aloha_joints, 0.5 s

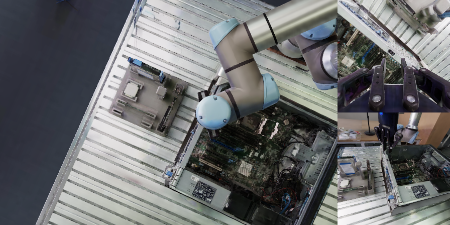R joints 46 -97 111 -102 -90 7, 393 -190 238, -3 4 -100, -77 -64 0, 30. Camera 481 -278 1494, -4 -2 -100, -40 92 0
[0.808, -1.698, 1.941, -1.779, -1.571, 0.129, 0.34]

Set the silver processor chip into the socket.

[0.753, -1.666, 1.912, -1.797, -1.569, 0.411, 0.35]
